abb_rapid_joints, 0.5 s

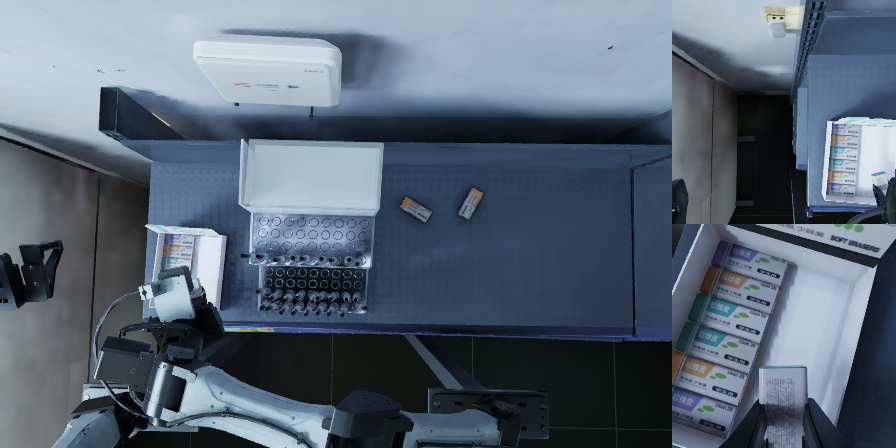R joints 77 143 129 -60 31 58, 206 201 63, 55 11 -83, 25 -97 3, 19. L joints 12 77 97 -83 5 11, 276 355 301, 46 1 -89, 1 -100 0, 98. Camera 266 -53 900, 8 2 -100, 1 -100 -2
T_ROB_R: MoveAbsJ [77.3,143.3,129.4,-60.1,30.9,57.9], vmax, fine, tool0;
T_ROB_R: g_MoveTo 19.4;
T_ROB_L: MoveAbsJ [12.3,76.8,97.4,-83.3,5.2,10.6], vmax, fine, tool0;
T_ROB_L: g_MoveTo 98.2;

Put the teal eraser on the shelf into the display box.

T_ROB_R: MoveAbsJ [76.9,144.2,132.4,-60.5,31.1,56.4], vmax, fine, tool0;
T_ROB_R: g_MoveTo 0.0;
